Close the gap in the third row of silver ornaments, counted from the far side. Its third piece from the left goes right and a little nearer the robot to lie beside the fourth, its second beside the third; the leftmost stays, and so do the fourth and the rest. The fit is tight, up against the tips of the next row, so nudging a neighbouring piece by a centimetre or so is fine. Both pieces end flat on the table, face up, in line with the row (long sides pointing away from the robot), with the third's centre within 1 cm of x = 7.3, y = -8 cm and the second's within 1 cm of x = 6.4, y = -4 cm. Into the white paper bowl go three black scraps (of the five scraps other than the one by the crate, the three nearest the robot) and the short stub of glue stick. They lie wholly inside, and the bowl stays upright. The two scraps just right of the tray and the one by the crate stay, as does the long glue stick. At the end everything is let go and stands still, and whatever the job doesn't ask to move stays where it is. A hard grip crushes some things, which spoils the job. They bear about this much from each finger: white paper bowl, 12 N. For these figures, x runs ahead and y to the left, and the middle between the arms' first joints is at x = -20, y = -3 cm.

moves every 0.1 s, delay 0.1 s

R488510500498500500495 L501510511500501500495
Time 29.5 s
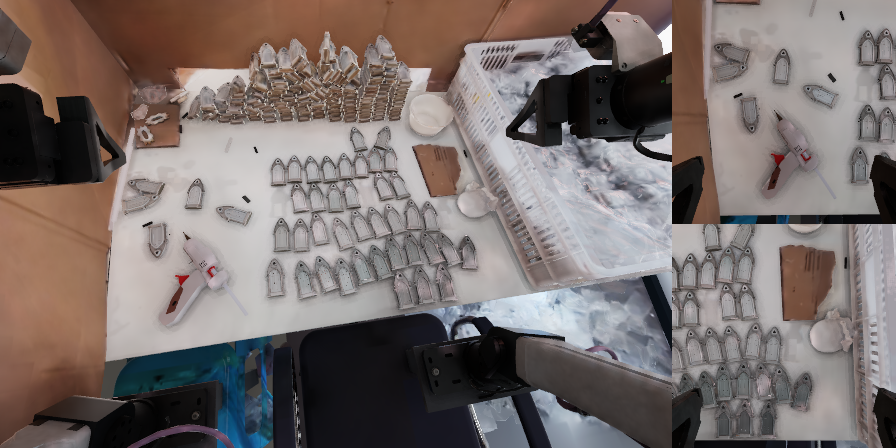C565 R571561316492589544599503513090 L434558295494588547599499515090

R477519500496499499495 L502521522500502500495
R469526500494499499495 L503529530500503500494
R469526502495501498492 L503534535500504500492
R471525504496503498492 L502532538502505500492
R471527505495504498494 L502529538503505500493
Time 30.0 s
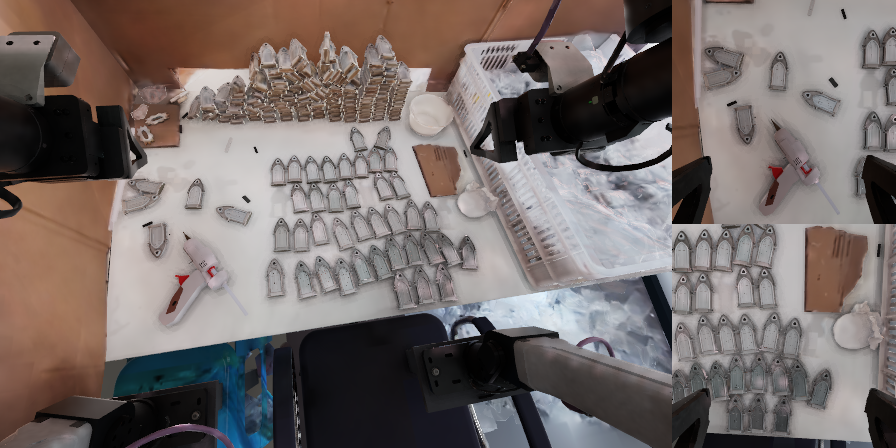C565 R560570315490592537598503519079 L435567302494589545599500513080

R471528505495504498492 L503528539503505500492
R470528505495504498492 L503529539503505500492
R471527504495504499495 L503530538503505500493
R470527504495504499492 L502531538502505500492
R470528504495504498492 L502531538502505500492
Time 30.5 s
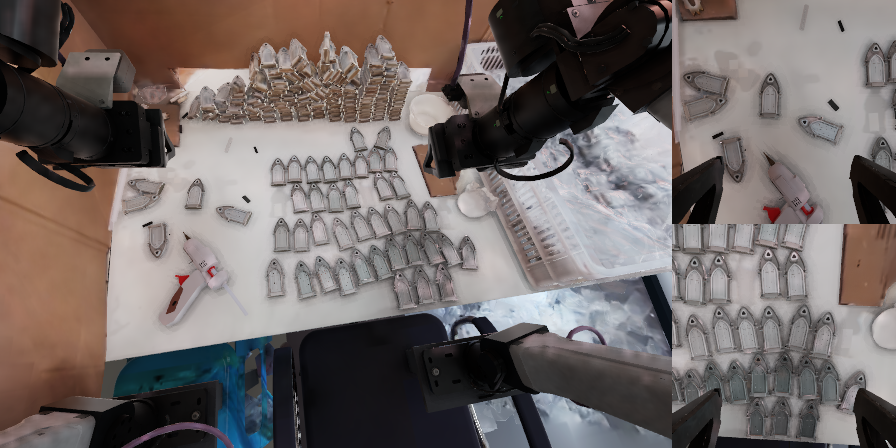C565 R546581315492595529598502520067 L436579315496589546600500508066

R470528503495503498500 L502530537503505499493
R469528503495503498492 L502531536503505499492
R469528503495503498495 L502532536502505499492
R469528503495503498500 L503532536502505500492
R469529502495502498492 L503532537502505500492
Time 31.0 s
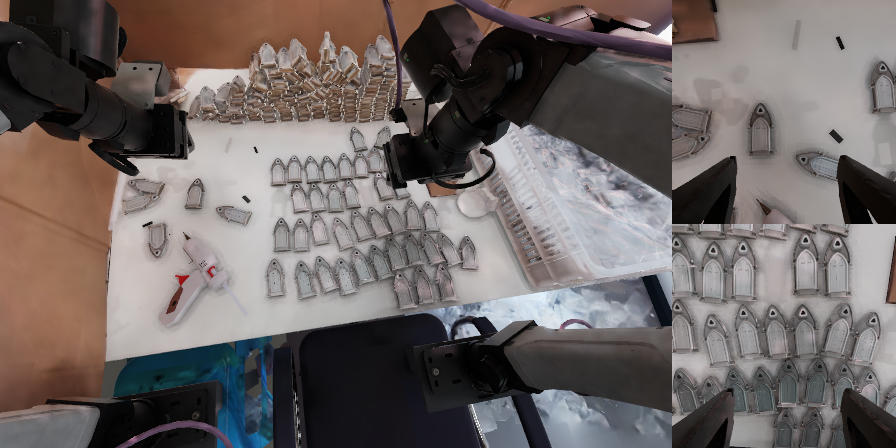C565 R533593315495598521598501521055 L437592328499589546600500503052

R469528503495502498495 L502529538503505500492
R468526503495502498494 L502525539504505499493
R467524504495502499492 L502523541505505499492
R465522505496502499495 L502523542505505499492
R465521504496502500495 L502524541504505500493
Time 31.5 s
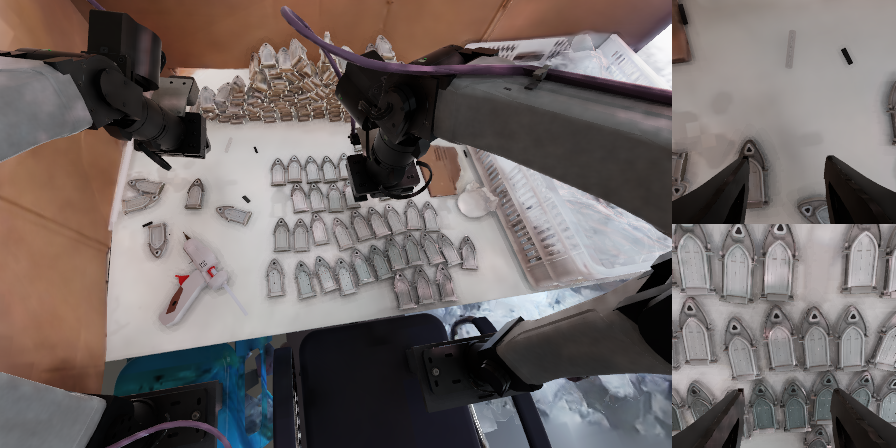C565 R520606315498599512598499522044 L438606340501589546600500497038

R464523502495501500492 L502526540503505500492
R464524501494501499492 L502527538503505500493
R466523501494501499495 L501525536503504499500
R476516500495501500500 L500518527503503499500
R481513498496501500500 L500514523502503499500
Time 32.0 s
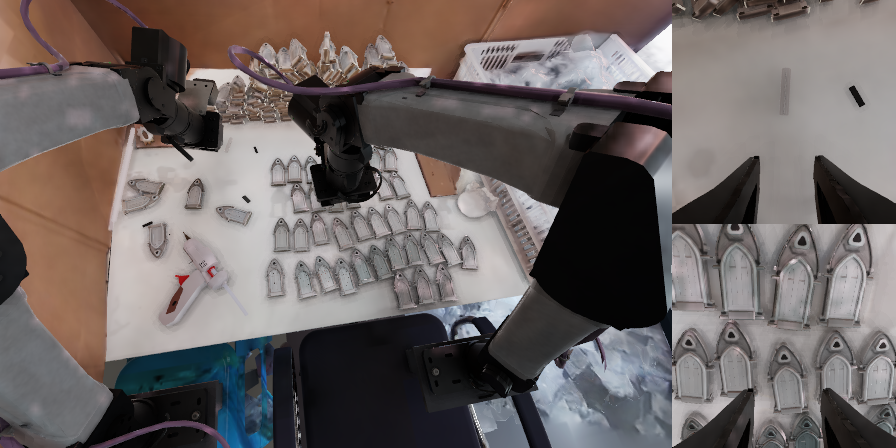C565 R506616317500600506597499523034 L439617353503588547600500493029

R484510498496501500500 L500512521502503499500
R482510498496501499500 L500513521502503499500
R484511497496501499500 L499515517
R488509496496501499500 L499514513
R491507496496501499500 L499509510
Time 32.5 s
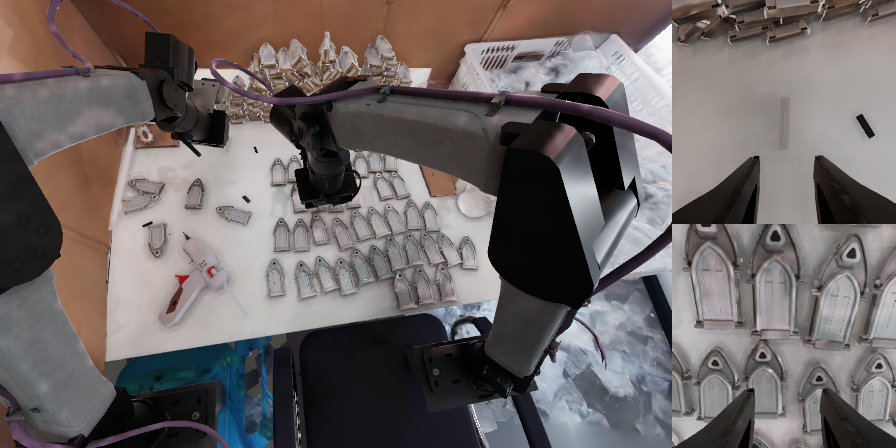C565 R500621317499600504597500523034 L440622360505588548600500490028

R492506496496501499500 L499505507
R492506496496500498500 L498503505
R493507494496500498500 L499503505
R494507494496500498500 L498503505
R497505493496500498500 L499503505
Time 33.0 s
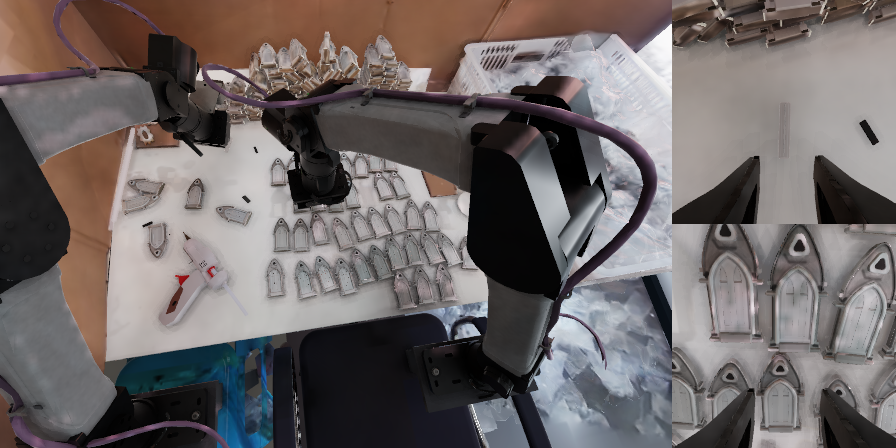C565 R497623318499600503597500523034 L440622361505588548599500490028

R498503494496501498500 L498503504
R500501495497501498500 L499504501
R500501494497501498500 L499503500
R501502493497500497500
R501502493496500497500
